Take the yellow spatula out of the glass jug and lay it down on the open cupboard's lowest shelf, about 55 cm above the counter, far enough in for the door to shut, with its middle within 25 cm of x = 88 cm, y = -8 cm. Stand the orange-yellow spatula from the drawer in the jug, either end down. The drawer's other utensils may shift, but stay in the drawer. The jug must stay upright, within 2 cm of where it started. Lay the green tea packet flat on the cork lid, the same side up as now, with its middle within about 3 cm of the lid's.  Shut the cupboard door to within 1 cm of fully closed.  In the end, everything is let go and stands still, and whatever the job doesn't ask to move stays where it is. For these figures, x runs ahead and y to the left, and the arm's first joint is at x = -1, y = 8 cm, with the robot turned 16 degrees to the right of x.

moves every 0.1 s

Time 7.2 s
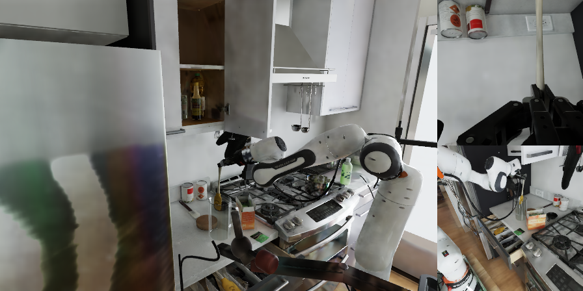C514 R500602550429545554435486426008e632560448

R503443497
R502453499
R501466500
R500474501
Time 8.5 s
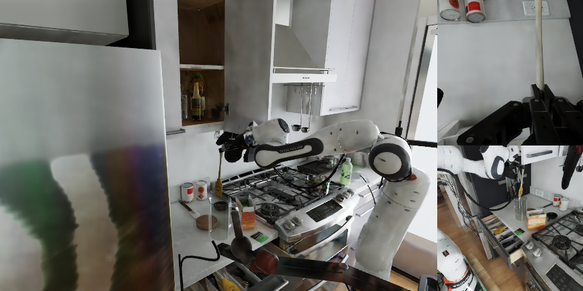C514 R501585549429545554435485426008e636559445

hold
hold
hold
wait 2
R503491501498503504493
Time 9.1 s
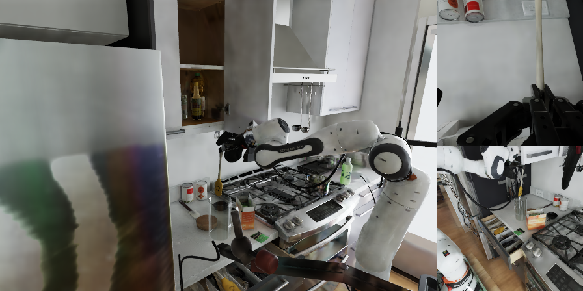C514 R501584549428545554435484426008e636559445

R507482501497506509493
R514464501494512516493
R521449501492517522493
R525439501491520525493
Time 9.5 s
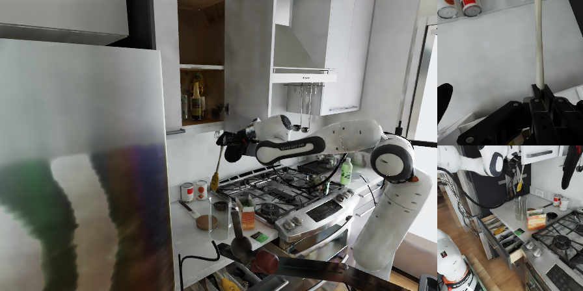C514 R504575550429539558430468436008e636559442

R528436501491521527493
R528437503491522527493
R528439506491522527493
R527442510491522527493
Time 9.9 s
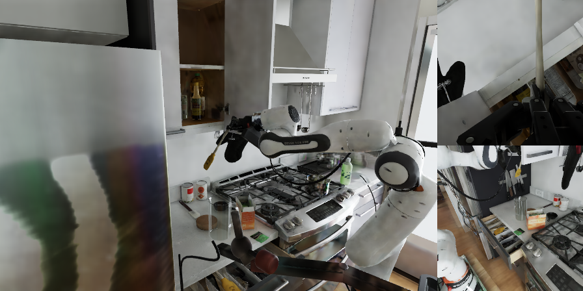C514 R512555551433527569432442456008e635561432

R526444513490522527493
R525448519489523527493
R523450523488523527493
R517457529488523526493
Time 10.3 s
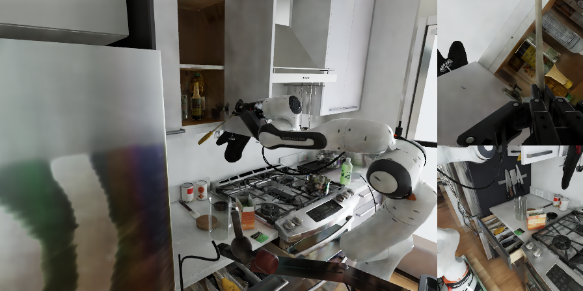C514 R518539556443518580444420478008e627563426

R510462534488523526493
R499474539488522524493
R491484542489522522493
R476498548488520519493
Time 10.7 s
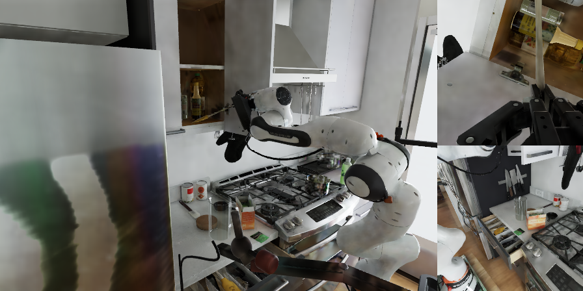C514 R518532566456518588463407500008e614565429

R464507552488518518493
R451514551487510515493
R462508540491505511493
R461505534491500510493
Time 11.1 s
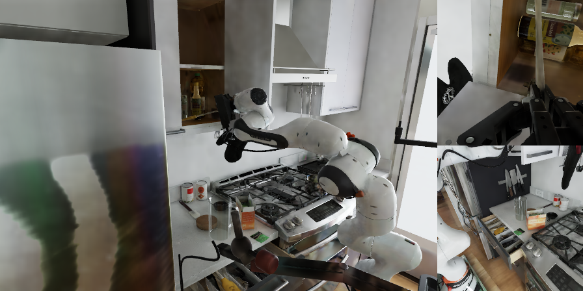C514 R503539578463525589475405516008e601569442

R471498525493498509493
R461502523492493508493
R470501518494493507493
R458508521492489506493
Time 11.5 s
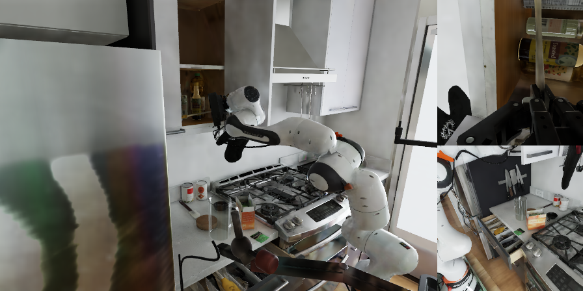C514 R492542583455530584480405523008e597571454

R455510520492486505493
R451512521492484505493
R462514521496489504493
R473516520498493502493
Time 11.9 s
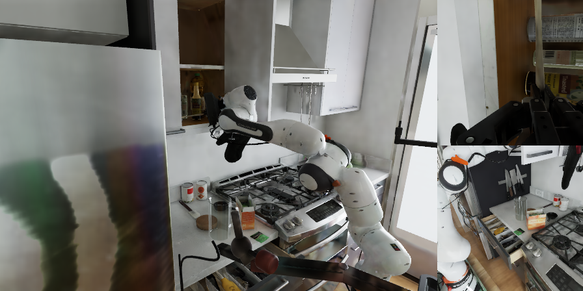C514 R480546586441535573480406529008e592576464

R481517514500496501493
R487516508
R492509505
R495503505
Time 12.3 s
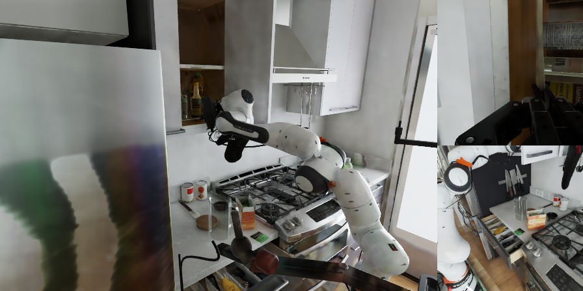C514 R477551587440536571479407530008e590578466

R497500505502500502514
R497500505502500502514
R497500505502500502514
R499499507502500502505
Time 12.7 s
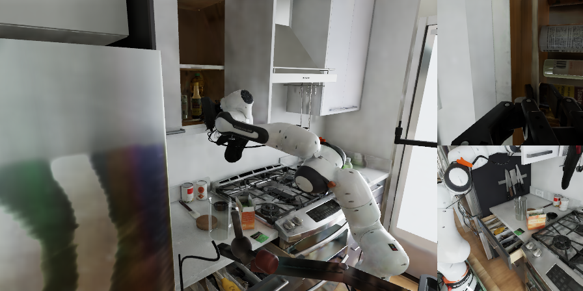C514 R476552587439536570479407530022e590578466

R501498508503500502500
R502498508
R502499506
R502500503
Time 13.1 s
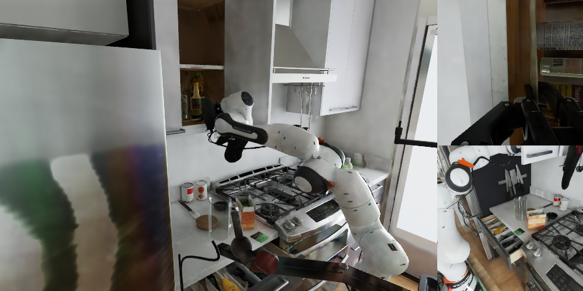C514 R476551589439534571481406528022e589579467

hold
hold
hold
R501500499502499496500
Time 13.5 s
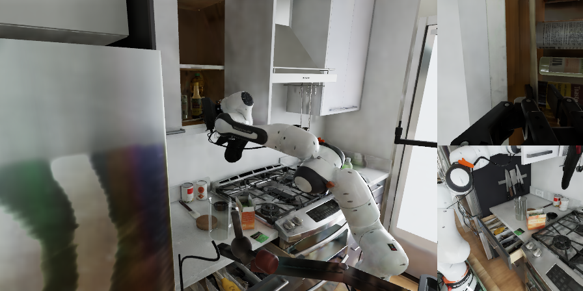C514 R476551589439533572480406527022e589579467

R503500499505498492500
R506499500510497487500
R508499501513496482500
R515498503514499480500
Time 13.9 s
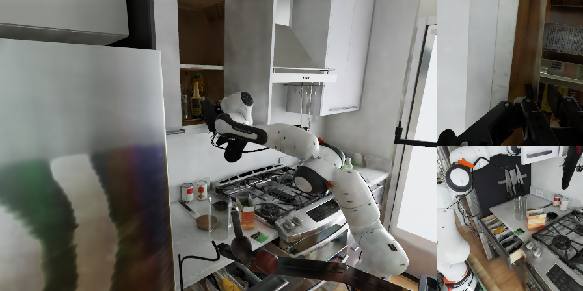C514 R476551589439533572469407517022e589579467

R522497505514501480500
R526497501511503483500
R526498496509503486500
R526496483505502490500
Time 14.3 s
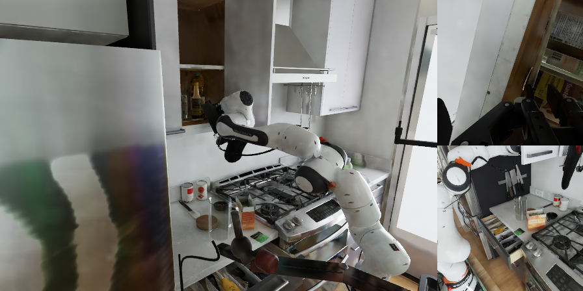C514 R481549590446532578455411506022e591577464

R527495473502501494500
R524497472499500497500
R522501475
R518506486497500500500
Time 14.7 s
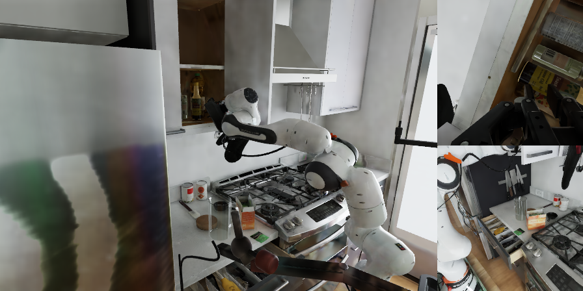C514 R486545583447532578451413503022e596572458

R514508494497501500500
R510509500
R508508501
R506505501
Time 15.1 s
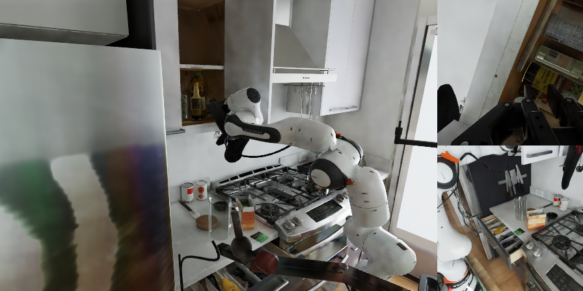C514 R487547582446533577451413504022e599570456

R506504501
R505502500
R504501500
R503500500
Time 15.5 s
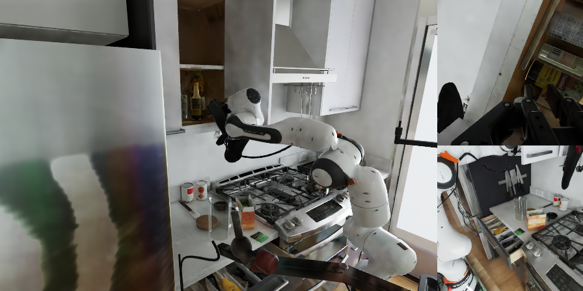C514 R489547582447534578451413505022e600569456

hold
hold
hold
hold
hold
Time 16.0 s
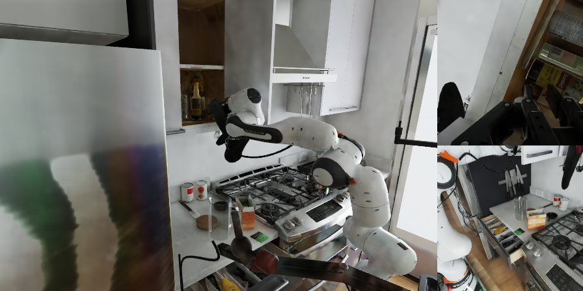C514 R489547582447534578452413505022e601569455

R506500490500500500478
R513500479500500500478
R518499470500500500482
R517504471498498501491
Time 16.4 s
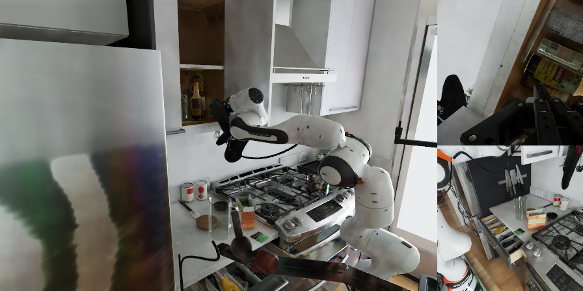C514 R493545576450532580451413504000e605566452

R515508473497497501500
R514510479497497501500
R519508473498498501500
R525504465
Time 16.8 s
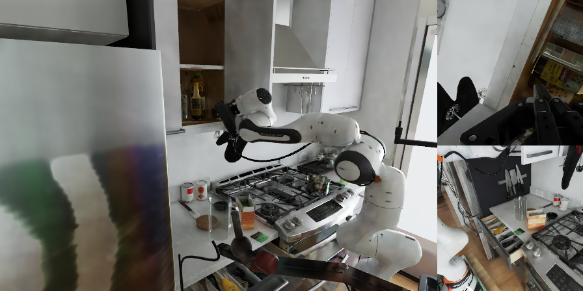C514 R498548570447535577452413506001e615563446

R534499456500499500500
R543493450501499500500
R558490443501499500500
R570491437500499500500
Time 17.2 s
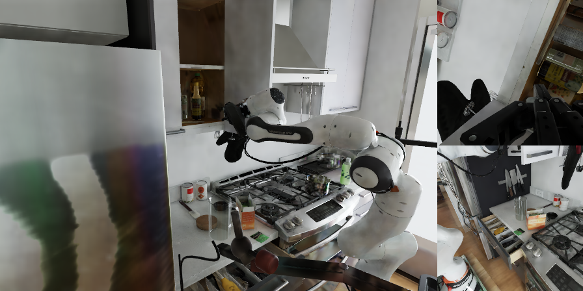C514 R507548557444536574452412507001e622562432

R579495434498498500500
R585499432497497500500
R588502432495496500500
R588505433495495500500
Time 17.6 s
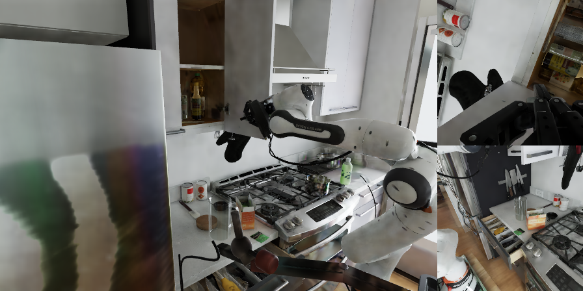C514 R529545542441538571454412508001e637566414

R587506444495495500500
R585507453495494500500
R579507472496495500500
R573507488497495499500
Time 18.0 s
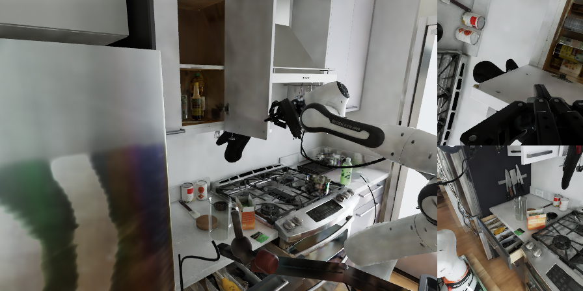C514 R555546533439541568454412512001e653573403

R562506507499495499500
R554504521499495499500
R535502529500495499500
R520500534500496500500
